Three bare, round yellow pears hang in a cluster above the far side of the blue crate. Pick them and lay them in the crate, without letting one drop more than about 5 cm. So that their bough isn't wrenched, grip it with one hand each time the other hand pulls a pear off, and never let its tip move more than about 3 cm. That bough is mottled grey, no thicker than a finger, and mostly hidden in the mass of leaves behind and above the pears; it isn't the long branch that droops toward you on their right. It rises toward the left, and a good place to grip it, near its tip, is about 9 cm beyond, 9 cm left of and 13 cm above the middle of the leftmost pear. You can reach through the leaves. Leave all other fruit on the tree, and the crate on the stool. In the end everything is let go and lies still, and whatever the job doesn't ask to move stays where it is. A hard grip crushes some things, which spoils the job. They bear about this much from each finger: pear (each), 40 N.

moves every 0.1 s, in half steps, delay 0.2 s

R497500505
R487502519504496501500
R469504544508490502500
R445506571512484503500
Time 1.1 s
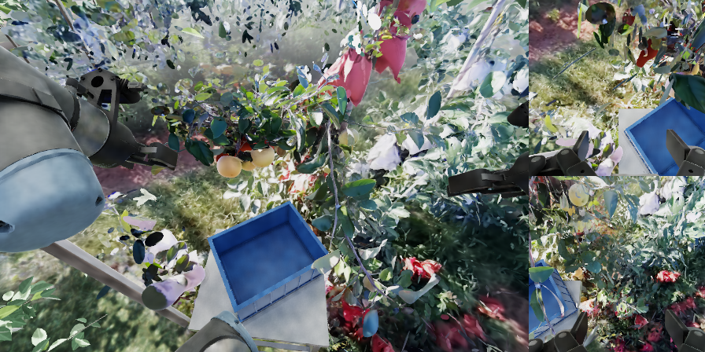C547 R595586317507588547599498490087 L440581336504586550600501490088

R421512596516478504500
R396514619519472505500
R372518635525466506500
R349522644529462507500
R326526646533458510500
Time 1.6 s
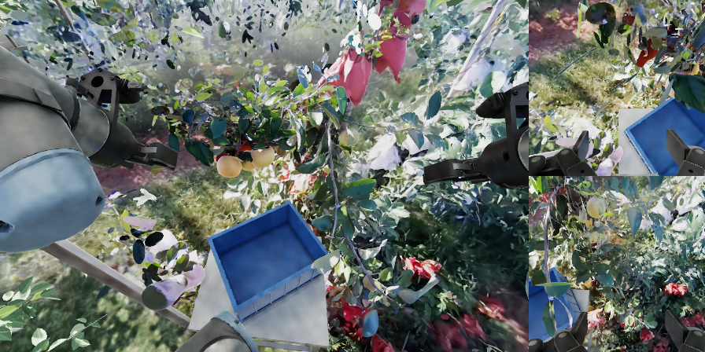C547 R586587329501585553600500498087 L440581336504586550600501490088

R309528640534454511500
R293530630536452511500
R282532615536450511500
R277534595538450512500
R276534574538452513500
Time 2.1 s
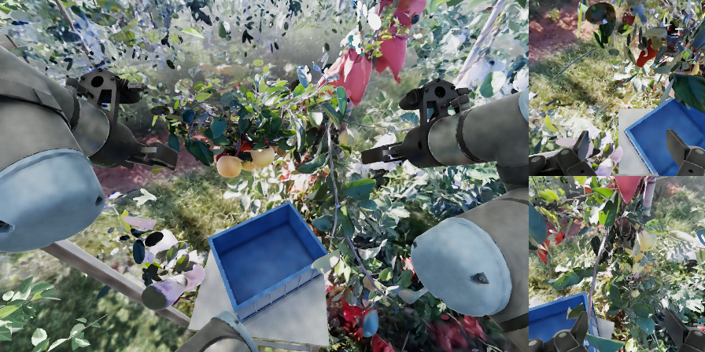C547 R560591350484575565598503520087 L440581336504586550600501490088

R280534555538452513500
R291532535535454515500
R306532516534456514500
R324528502532460514500
R346526491528466511500
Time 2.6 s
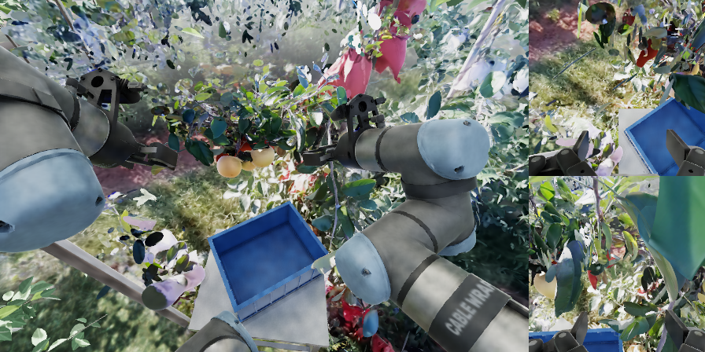C547 R527596362462559571589503545087 L440581336504586550600501490088

R370522484524470510500
R397518483518476509500
R425514486513482505500
R453510488509488504500
R473506493506494501500
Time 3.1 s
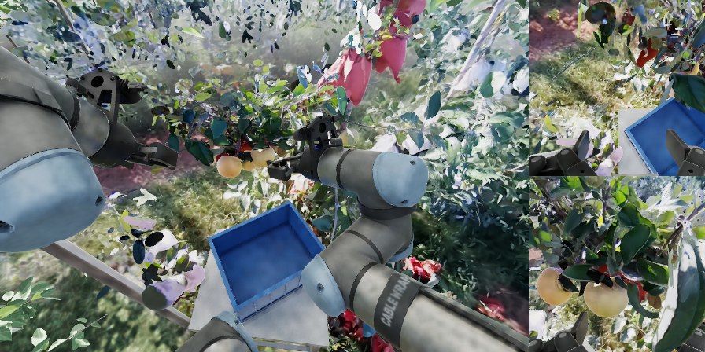C547 R505599361447547571580501560087 L440581336504586550600501490088

R486504497
R492502498
hold
hold
hold
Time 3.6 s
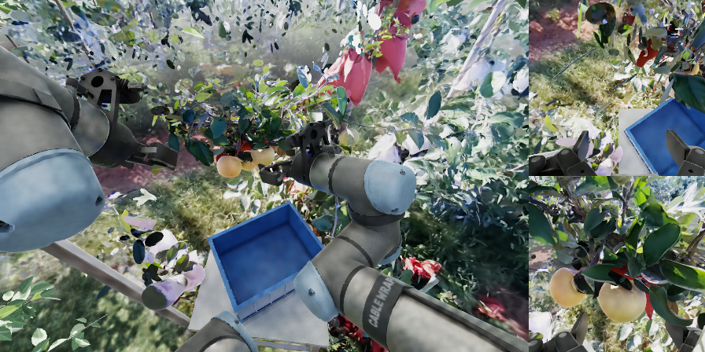C547 R501600360444544570578500563087 L440581336504586550600501490088

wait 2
L500500502
L500498508500496498500
L498494518503490497500
L499490531506484493500
L497486545509476490500
L500480558512470486500
L502478568513466483500
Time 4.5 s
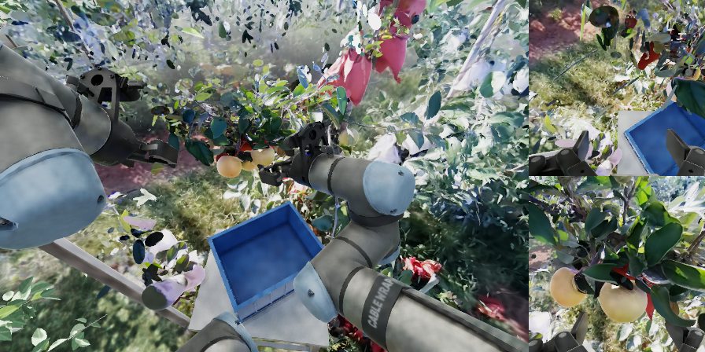C547 R501600360444544570578500563087 L440581337504586551600499494088

L506476578516462477500
L510472585517458473500
L516470593520456470500
L523468596521454466500
L529466600523454465500
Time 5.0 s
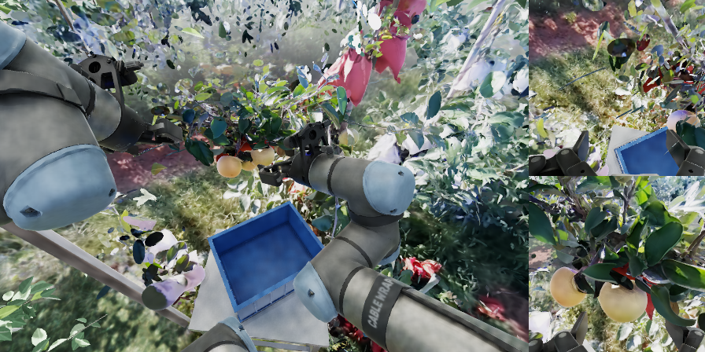C547 R501600360444544570578500563087 L440578348502582558599489511088

L537466600524454461500
L541466599525454459500
L547466594523458456500
L550468589523460456500
L552470581521464456500
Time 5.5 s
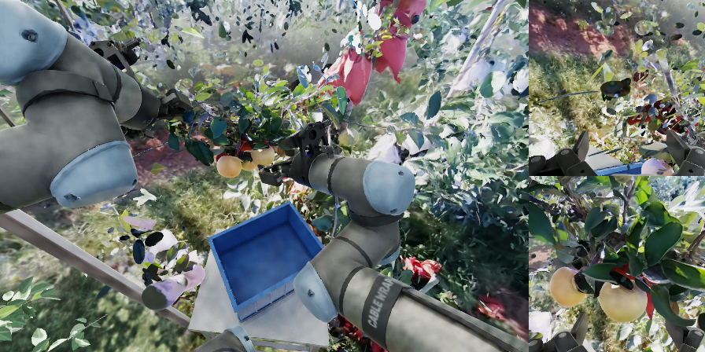C547 R501600360444544570578500563087 L444573362502574567590469532088

L552472575519468457500
L550476564518472461500
L546480555514478466500
L539484543513482472500
L529488532509488480500
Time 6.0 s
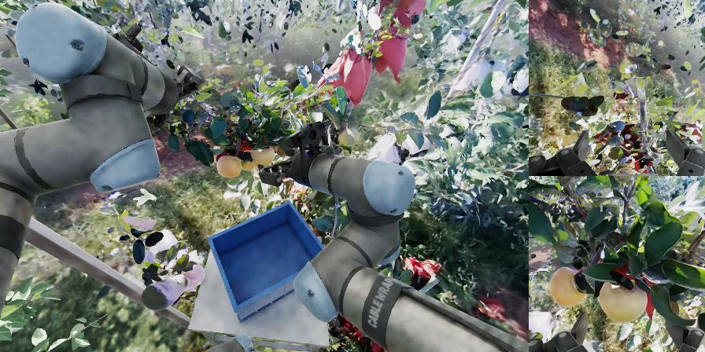C547 R501600360444544570578500563087 L452569374504566575573447543088

L518490519505492487500
L512494511504496493500
L505496505
L503496503
hold
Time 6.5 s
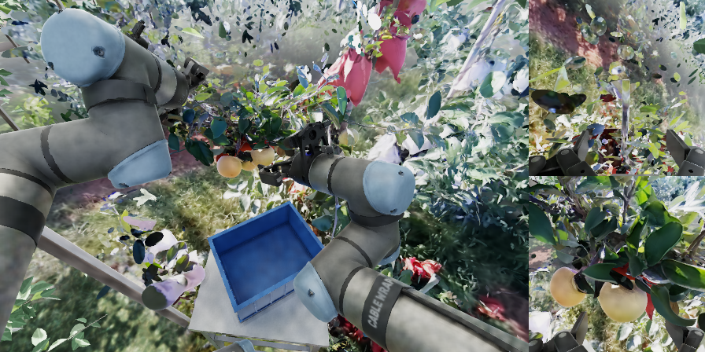C547 R501600360444544570578500563087 L456567379506562578565438544088

hold
hold
hold
R494504509500500500494 L500508508500500500486
R488508516500500500494 L501512515500500500486
R485510517500500500494 L500514516500500500486
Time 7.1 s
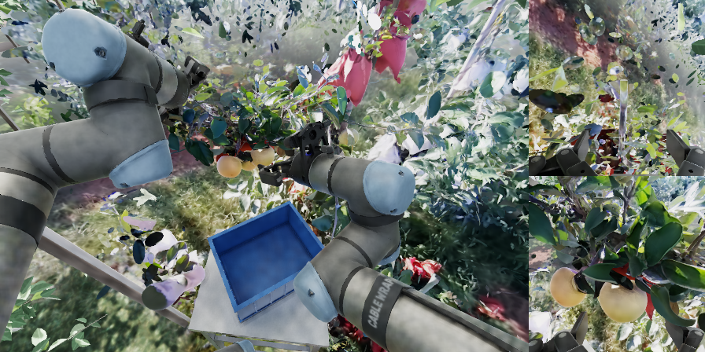C547 R501600360444544570578500563087 L456567379506561579564437544088

R483514520 L500518518
R482514522 L500518518498500500488
R482514522 L499518520498500500488
R482514522 L501518521498500500476
R482514522 L501516519500500500477
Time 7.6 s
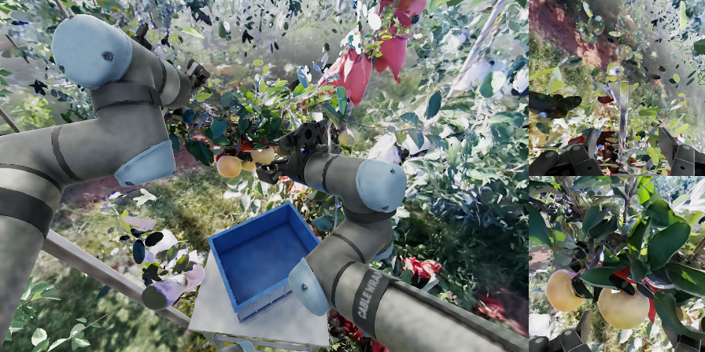C547 R498601362444543570578500563081 L456569381506561579564437544074

R483514520 L501514519500500500487
R485512519 L500514516500500500488
R488510514 L499512512
R489510512 L500512510500500500490
R491510512 L500510510500500500490
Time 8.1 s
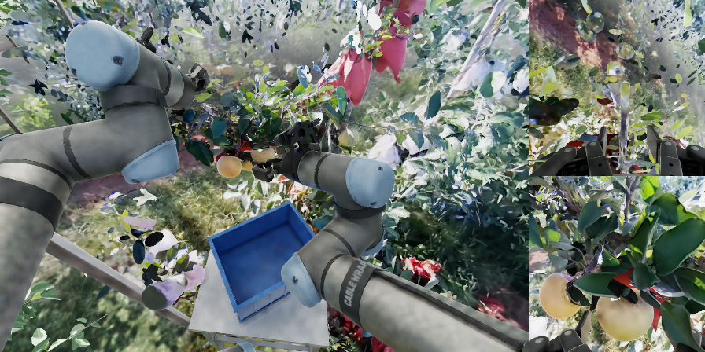C547 R496603366444543570578500563081 L456571384506561579564437544050

R491510512 L500510510500500500490
R491508512 L500510510
R491508510 L500510508
R491508510 L500508508
R492508508 L500508506
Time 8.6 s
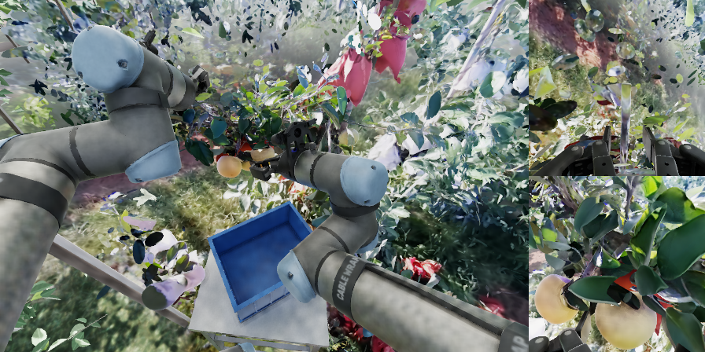C547 R494604367444543570578500563081 L456572386506561579564437544040

R494508507 L500508506500498500490
R494506507 L500506506500498500490
R494506507 L500506506500500500490
R494506507 L499506506
R494506507 L499506504
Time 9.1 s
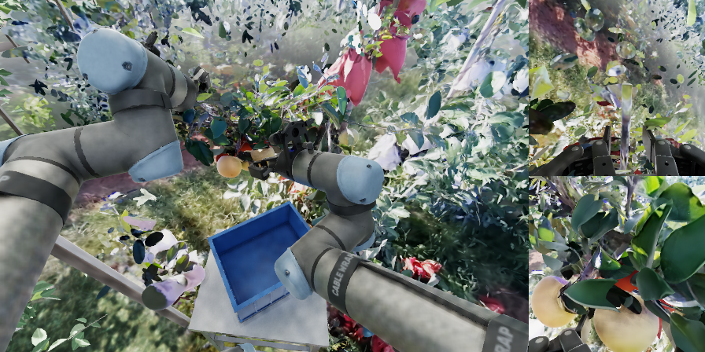C547 R493604368444543570578500563081 L457573387506561579564437544035

R494506507 L499506504
R494506507 L499506504
R495506505 L499506504
R495506505 L499506506500500502470
R495506505 L499506506500500502470
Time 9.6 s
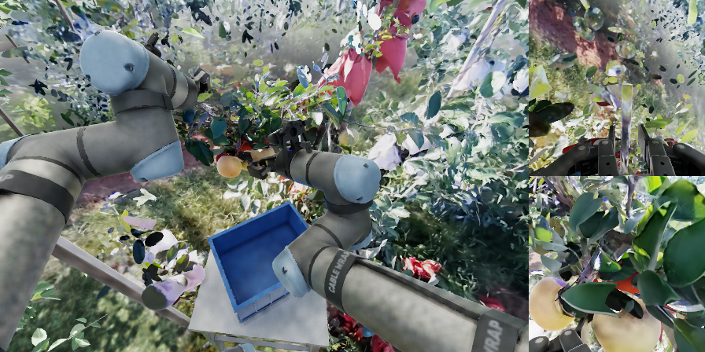C547 R493605369444543570578500563081 L457574388506561579564437544030

R495506505 L499506504500500502470
R497506505 L499504504
R497504503 L500504502500500500486
R498504501 L501502502500500500490
L502502500498500500490
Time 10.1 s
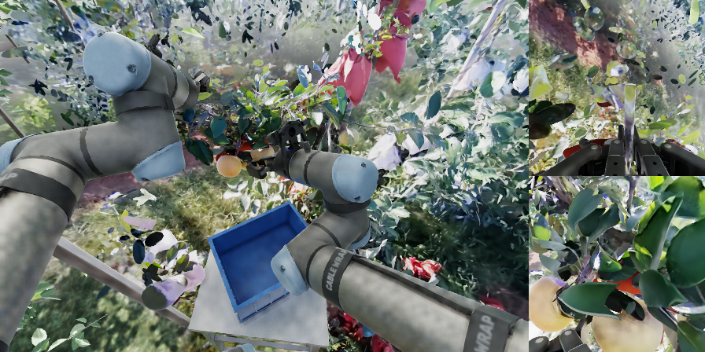C547 R492605370444543570578500563081 L456575389505561579564438544010

L502502500498500500490
hold
hold
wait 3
R500500502500500500460
R500500502500500500460
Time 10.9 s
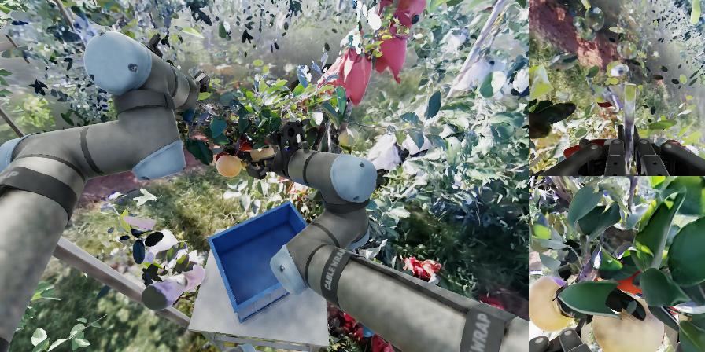C547 R492606370444544570578500563081 L456575389505562578564438545010

R500500502500500500460
hold
R500500502500500500460
R502500500500500500460
R503504497500500500460
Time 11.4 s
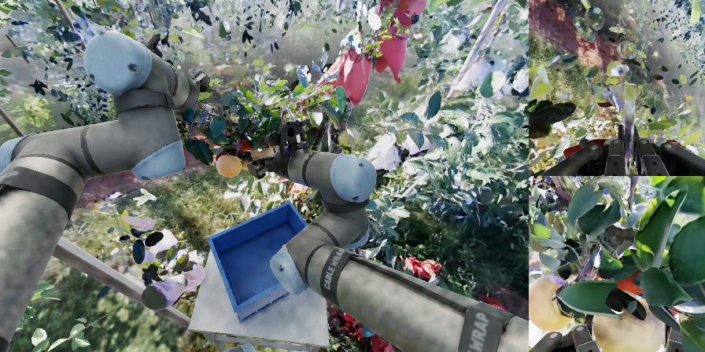C547 R492606370444544570578500563065 L456575389505562578564438545010

R505506495500500500460
R508510492
R511512490
R511516488
R512516486
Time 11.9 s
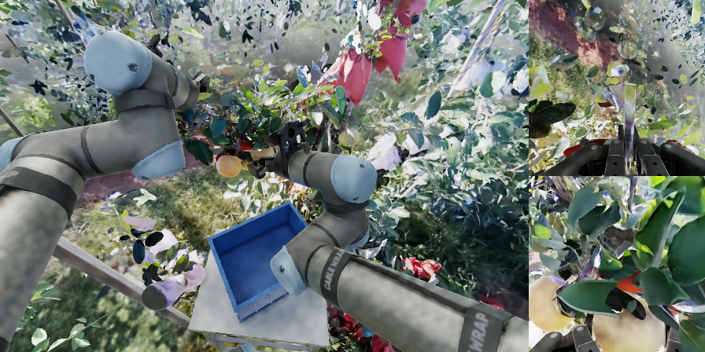C547 R492606370443543570578500563065 L456575389505562578564438545010

R512512486
R512506486
R509504488
R509504488
R509504490
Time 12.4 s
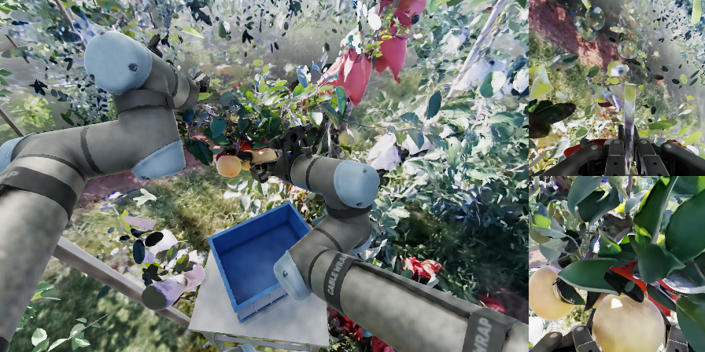C547 R493608369444544570578500563065 L456575389505562578564438545010

R506502491
R506502491
R506500493
R506500493
R506500493
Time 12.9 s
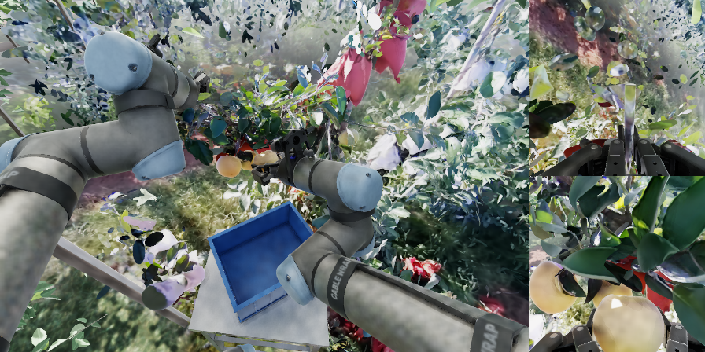C547 R494609367444544570578500563065 L456575389505562578564438545010

R506500491
R506500491
R506500491
R506502491
R506502493
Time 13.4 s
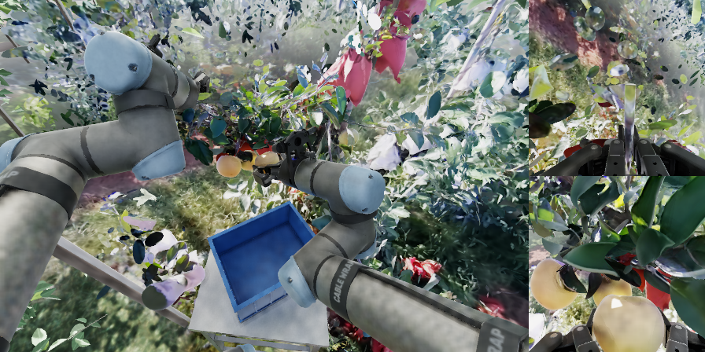C547 R495609366444544570578500563065 L456575389505562578564438545010

R506502493
R504500493
R503500495
R503498497
hold
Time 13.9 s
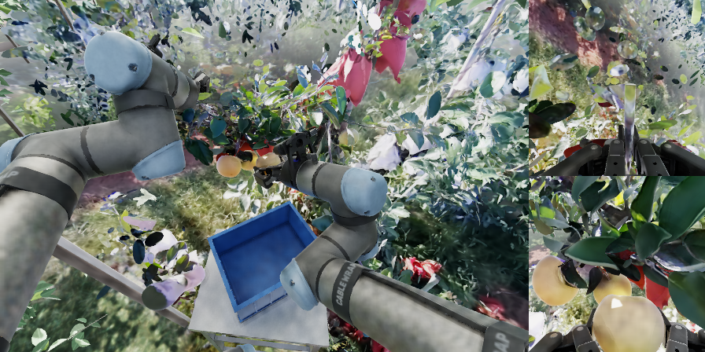C547 R496609365444544570578500563065 L456575389505562578564438545010

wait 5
R494518499494500499490
R483568494482498491490
R469638482464498481490
R457720465445496466490
R458792438425496453490
R466746444438498460490
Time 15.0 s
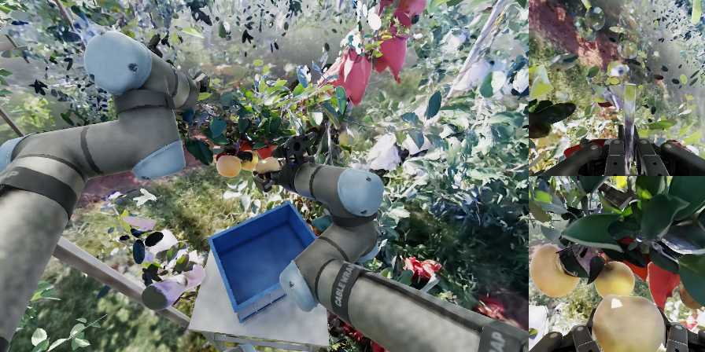C547 R495616364445550567578501563065 L456575389505562578564438545010

R479778417430500452490
R490702432448500462490
R508736403437500454490
R527756375431502444490
R526708393444502453490
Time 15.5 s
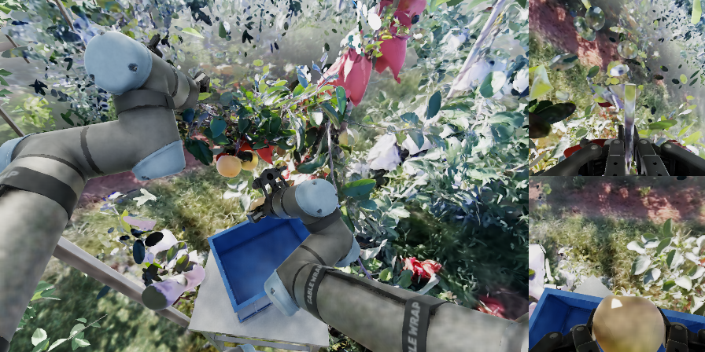C547 R490654355459580544578505563065 L456575389505562578564438545010

R544714373439504446490
R557698368442504444490
R563678369446504445490
R558640391456504454490
R542594424471502468490
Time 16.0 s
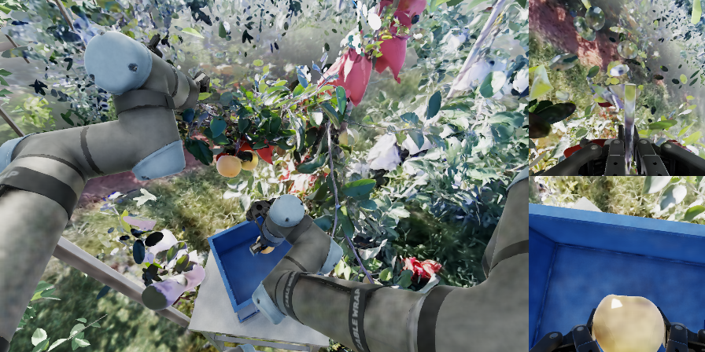C547 R495687338483597516580504560065 L456575389505562578564438545010

R526554453482502481490
R514528477492500492490
R505514489
R501508494
R501504496
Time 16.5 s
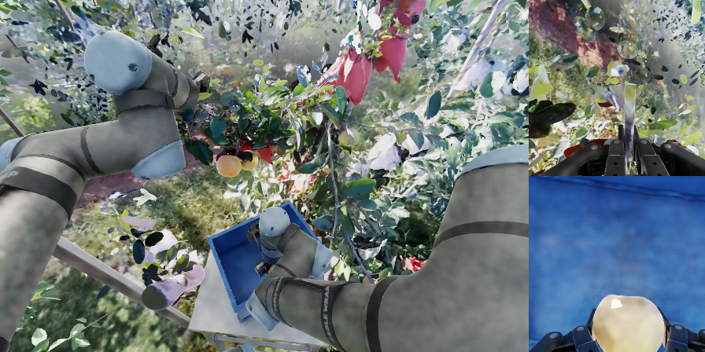C547 R501701327499600501581500559065 L456575389505562578564438545010

hold
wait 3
R500510502
R500522502
R500522500
R500524500
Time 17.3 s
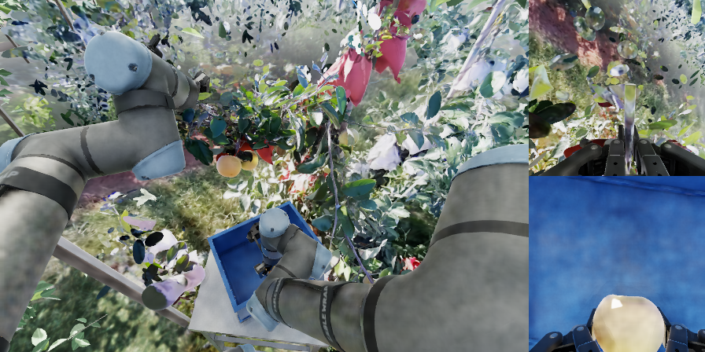C547 R501702326500600500581500559065 L456575389505562578564438545010

R500524500
R500522500
R500520500
R500514500500500500514
R502510500500500500511
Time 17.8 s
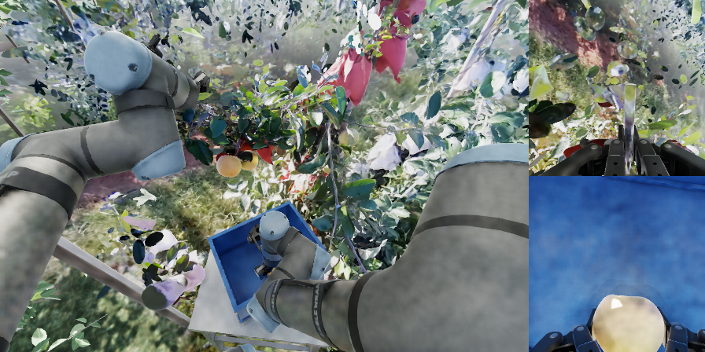C547 R501706326499600500581500559065 L456575389505562578564438545010

R502500500500500500511
R502492500500500500511
R500480500500500500511
R500470500
R500460502
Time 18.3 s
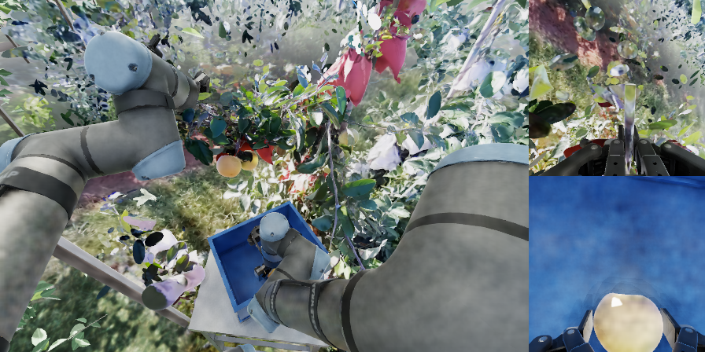C547 R501707326500600500581500559077 L456575389505562578564438545010

R500456502
R500454502
R500452502
R500462502
R500474502
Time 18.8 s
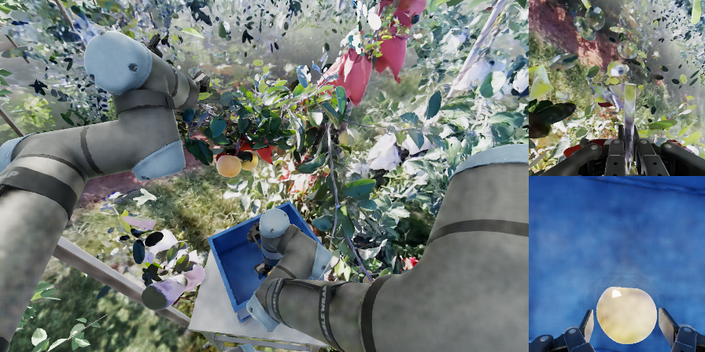C547 R502702326500600500581500559076 L456575389505562578564438545010

R500484502
R500490502
R500494502
R500494502
R500496502
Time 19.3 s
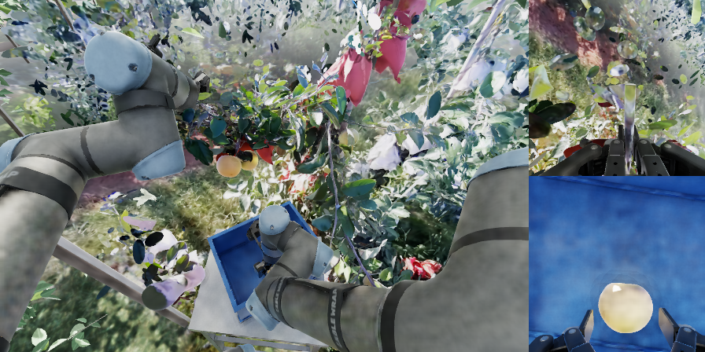C547 R502698326500600500581500559076 L456575389505562578564438545010

hold
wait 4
R492490508503500503500
R470460530514498510500
R440412561531494524500
R409348595552490538500
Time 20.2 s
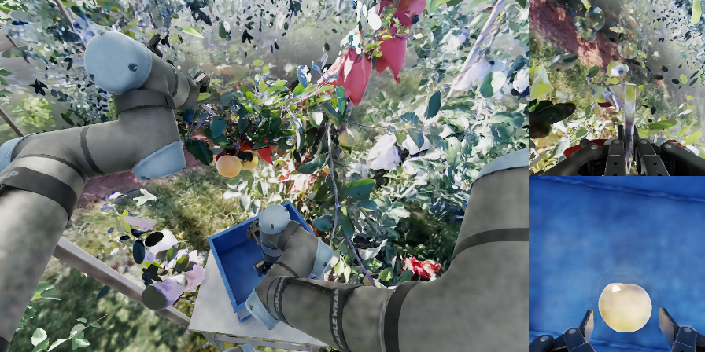C547 R501697326499600501581500559076 L456575389505562578564438545010

R382278617571488553500
R404306596561490546500
R402256597569492552500
R432314566552494540500
R434260568562496548500
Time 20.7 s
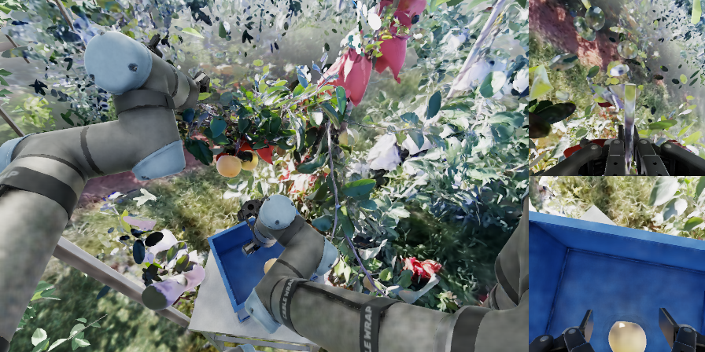C547 R488675340480595525578500563076 L456575389505562578564438545010

R441212562570498557500
R457260547558498547500
R470228538564500551500
R486228523562502550500
R495286513548502541500
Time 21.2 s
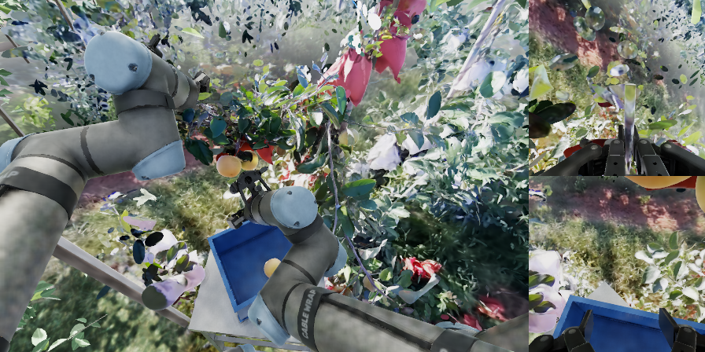C547 R478639350457574552577499564076 L456575389505562578564438545010

R505300505542502537500
R510346500532502529500
R509394498522502520500
R507434498514502512500
R502464499509500506500
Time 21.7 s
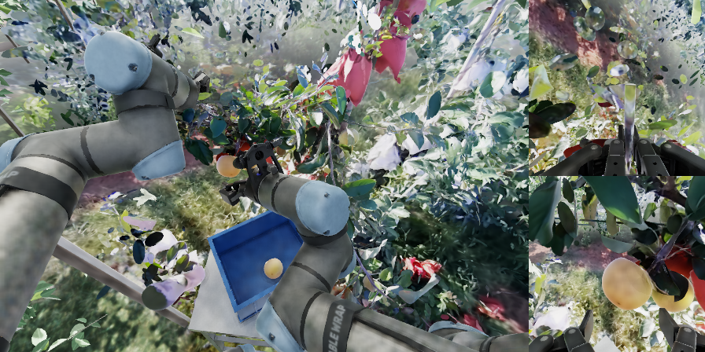C547 R477607352445548568578500563076 L456575389505562578564438545010

R500484498
R500494500
hold
hold
hold
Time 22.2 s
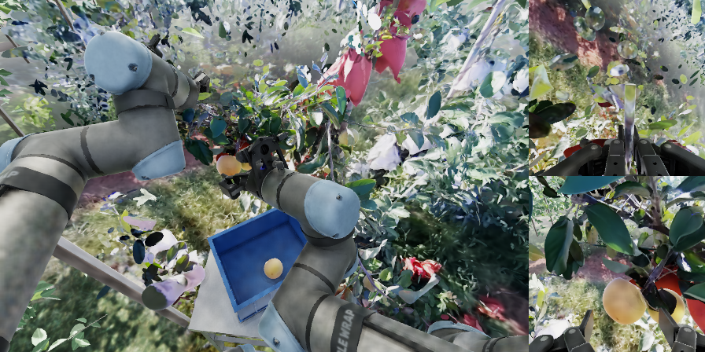C547 R478600352443542571578500563076 L456575389505562578564438545010

hold
hold
R494506507
R486510515
R482514522
R476512529
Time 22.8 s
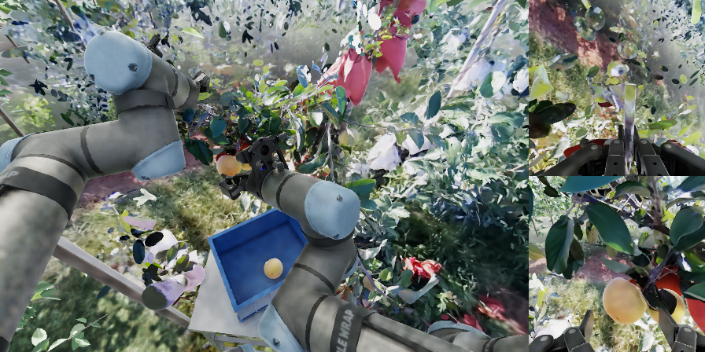C547 R478601352443542571578499563076 L456575389505562578564438545010

R476514531
R473514533
R473516533
R473514533
R479512526
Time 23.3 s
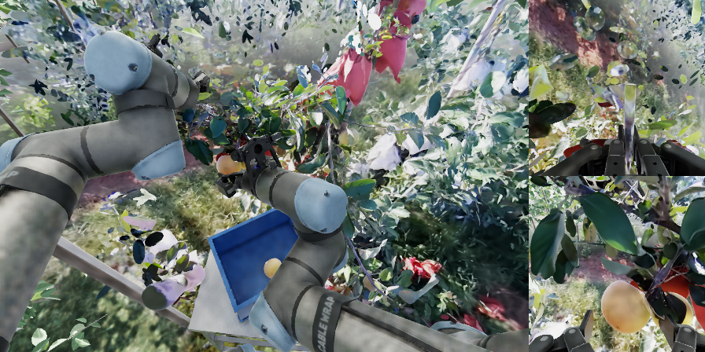C547 R474603356443542570578499563076 L456575389505562578564438545010

R482510524
R484508523
R487506517
R488504516
R490504514
